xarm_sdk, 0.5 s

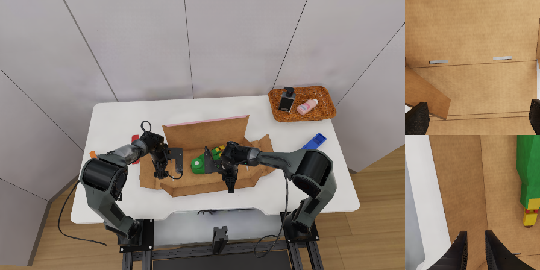R 179 -70 103, -1 -1 -100, 100 0 -1, 16. L 252 193 81, 0 -1 -100, -100 -5 0, 91. Camera -147 23 1051, 48 0 -88, -4 -100 -2
right.set_servo_cartesian([178.6, -69.6, 103.3, -179.7, 0.6, 89.7])
right.set_gripper_position(134)
left.set_servo_cartesian([252.2, 193.1, 81.1, -180.0, -0.4, -87.1])
left.set_gripper_position(777)

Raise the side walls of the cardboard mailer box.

right.set_servo_cartesian([201.0, -115.0, 117.0, -176.6, -1.9, 65.7])
right.set_gripper_position(93)
left.set_servo_cartesian([246.5, 195.9, 74.1, -181.4, 0.7, -87.5])
left.set_gripper_position(778)
